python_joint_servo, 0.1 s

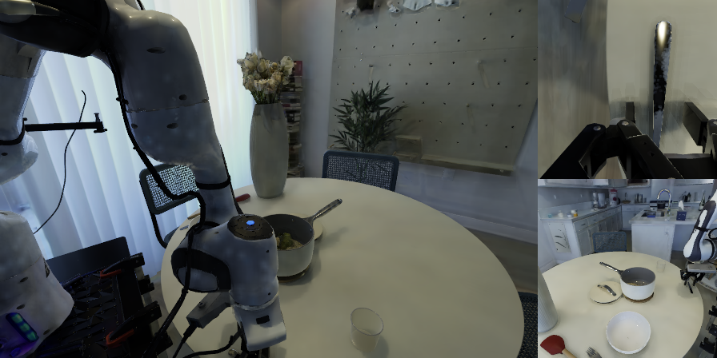R joints -33 37 -2 -138 12 176 16, 361 -279 15, 0 0 -100, 90 44 0, 45. Camera 188 -584 584, 52 76 -39, 82 -57 -2
arm.servo_j([-0.582, 0.649, -0.035, -2.413, 0.211, 3.069, 0.282])
arm.gripper.move(0.045)

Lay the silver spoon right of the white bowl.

arm.servo_j([-0.583, 0.641, -0.033, -2.420, 0.212, 3.069, 0.287])
